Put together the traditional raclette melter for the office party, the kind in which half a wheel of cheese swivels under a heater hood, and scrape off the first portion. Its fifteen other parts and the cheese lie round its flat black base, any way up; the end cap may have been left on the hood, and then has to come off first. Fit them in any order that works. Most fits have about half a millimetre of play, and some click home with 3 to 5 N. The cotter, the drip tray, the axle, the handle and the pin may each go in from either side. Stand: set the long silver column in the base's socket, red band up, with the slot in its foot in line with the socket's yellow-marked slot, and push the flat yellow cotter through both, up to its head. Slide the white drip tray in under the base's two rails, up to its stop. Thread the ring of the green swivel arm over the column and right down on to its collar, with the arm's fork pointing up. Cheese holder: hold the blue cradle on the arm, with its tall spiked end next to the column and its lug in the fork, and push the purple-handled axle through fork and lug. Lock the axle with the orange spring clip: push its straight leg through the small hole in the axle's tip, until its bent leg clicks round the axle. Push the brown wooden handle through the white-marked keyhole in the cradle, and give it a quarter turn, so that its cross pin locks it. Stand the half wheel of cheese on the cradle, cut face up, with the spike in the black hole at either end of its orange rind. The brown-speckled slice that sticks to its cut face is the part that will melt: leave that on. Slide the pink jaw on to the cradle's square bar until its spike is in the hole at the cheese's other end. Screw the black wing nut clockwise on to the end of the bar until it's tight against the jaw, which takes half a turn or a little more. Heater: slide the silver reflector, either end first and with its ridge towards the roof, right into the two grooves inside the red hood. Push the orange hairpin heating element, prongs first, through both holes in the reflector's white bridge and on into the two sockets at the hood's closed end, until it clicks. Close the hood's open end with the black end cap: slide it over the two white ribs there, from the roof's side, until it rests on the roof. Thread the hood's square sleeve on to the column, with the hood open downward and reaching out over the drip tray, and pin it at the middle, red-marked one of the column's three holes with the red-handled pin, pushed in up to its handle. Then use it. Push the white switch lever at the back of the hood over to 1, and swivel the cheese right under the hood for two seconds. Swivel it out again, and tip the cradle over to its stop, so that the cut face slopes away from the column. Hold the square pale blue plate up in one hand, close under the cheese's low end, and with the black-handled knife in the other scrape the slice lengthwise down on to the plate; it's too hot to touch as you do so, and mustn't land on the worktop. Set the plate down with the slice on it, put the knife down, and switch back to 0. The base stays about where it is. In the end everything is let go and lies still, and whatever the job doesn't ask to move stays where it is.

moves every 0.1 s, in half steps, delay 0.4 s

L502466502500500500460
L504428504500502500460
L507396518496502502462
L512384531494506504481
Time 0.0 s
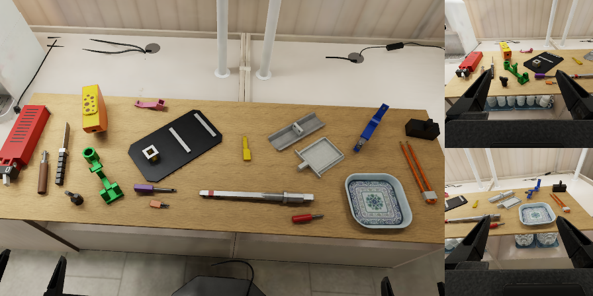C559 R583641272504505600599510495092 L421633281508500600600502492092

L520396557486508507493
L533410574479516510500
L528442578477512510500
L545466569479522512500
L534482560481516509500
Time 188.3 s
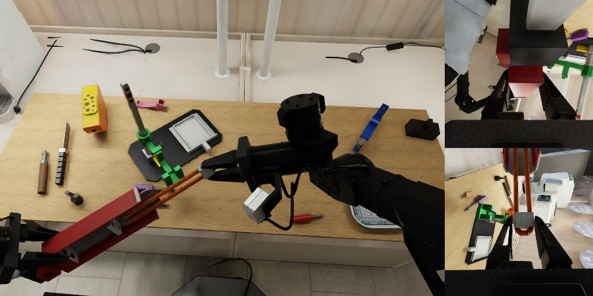C559 R493623316405531502469406515028 L432637284572569513459526587038

R498506494
R493510490
R489510493
R488508495
R490508495
R492508497
R494508496
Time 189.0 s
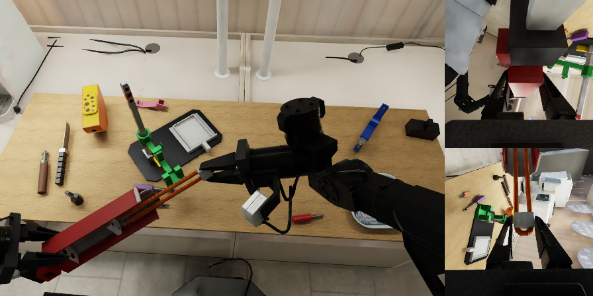C559 R492623314405530504471405513028 L432637284572569513459526587038

R494508496
R490508495
R487508493
R488508495
R490508495
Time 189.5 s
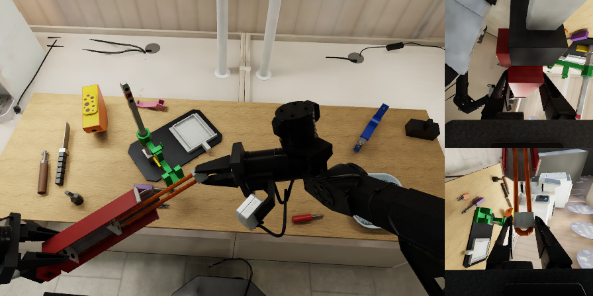C559 R490623313405530504471405513028 L432637284572569513459526587038

R492506497
R492506497
R492506497
R492506497
R492506497
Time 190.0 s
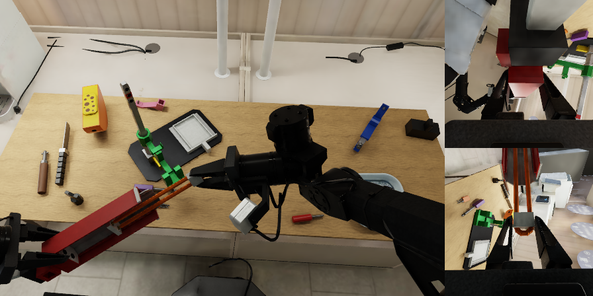C559 R488624312405530504471405513028 L432637284572569513459526587038

R490506497
R486508495
R487508493
R487506493
R485506493
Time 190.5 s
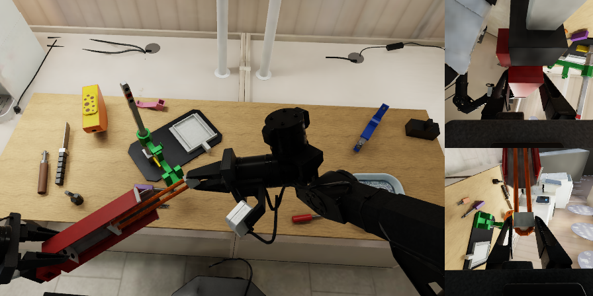C559 R486625311405530504470405513028 L432637284572569513459526587038

R488508495
R487506493
R488508495
R485506493
R485506493
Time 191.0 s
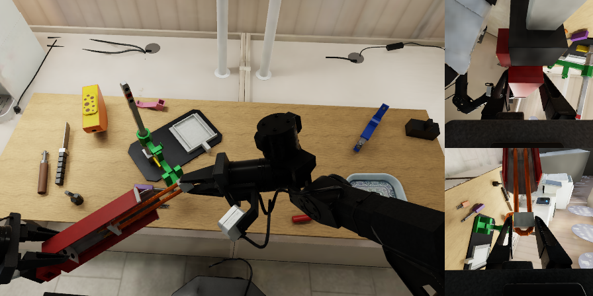C559 R483625310405530504470405513028 L432637284572569513459526587038

R485506493
R488506495
R488508495
R487508493
R487506493
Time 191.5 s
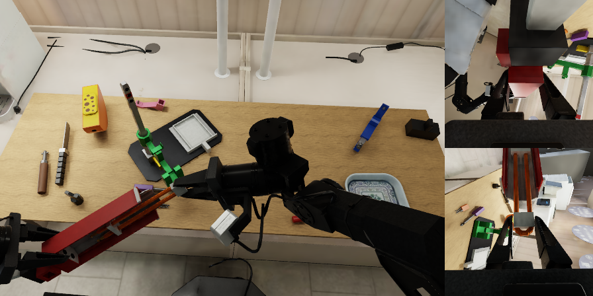C559 R480626308405530504470405513028 L432637284572569513459526587038

R488506495
R485508493
R487508493
R487506493
R486506495
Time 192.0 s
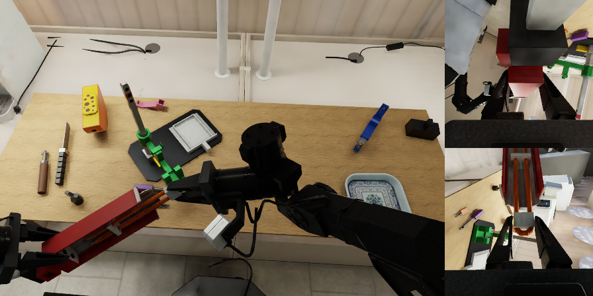C559 R478627306405530504470405513028 L432637284572569513459526587038

R486506495
R488506495
R486506495
R486504495
R486504495
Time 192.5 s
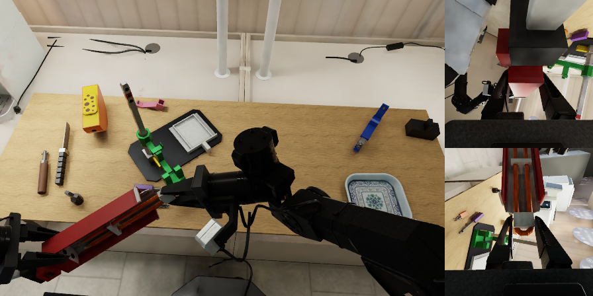C559 R475628305405530504470405513028 L432637284572569513459526587038

R486504495
R488504495
R490504497
R492504497
R492504497
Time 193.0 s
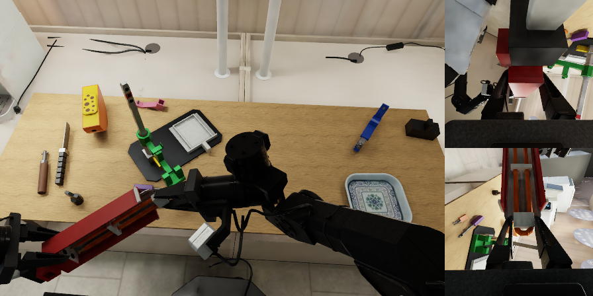C559 R472628303405531504470406514028 L432637284572569513459526587038

R490504497
R488504495
R486506495
R488506495
R490504497
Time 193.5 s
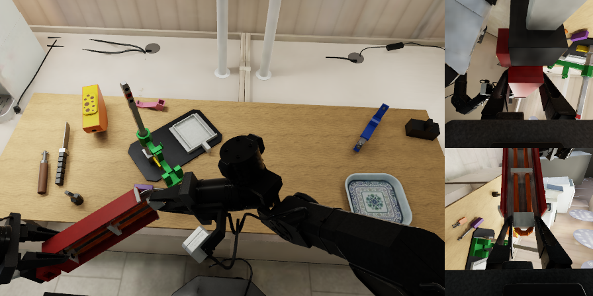C559 R470629302405531504470406514028 L432637284572569513459526587038

R490504497
R490504497
R490504497
R490504495
R490504495
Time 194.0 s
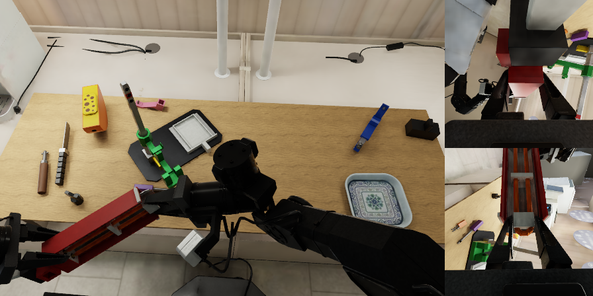C559 R468629301405531504470406514028 L432637284572569513459526587038

R492504497
R492504499
R492502499
R494502498
R500500500
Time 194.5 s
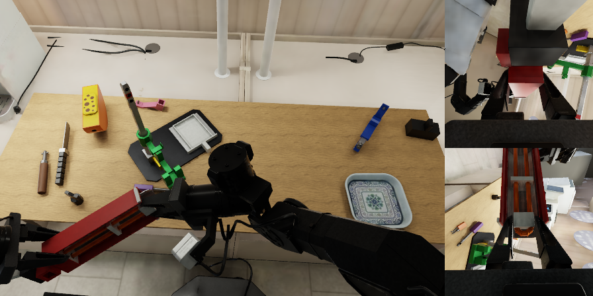C559 R467630300405531504470406514028 L432637284571569513459526587038

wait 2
R498504500
R496504500
R494502498
R490502497
R488502495
R489502493
R489500493
R491500493
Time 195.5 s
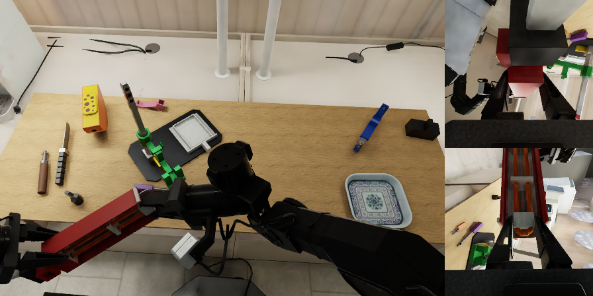C559 R466630301405531504470406514028 L432637285571569513458526587038

R491500491
R491500493
R491500493
R491500493
R491500493
R491500493500500500514
R491500493500500500512
R493502492500498500507
R502506502
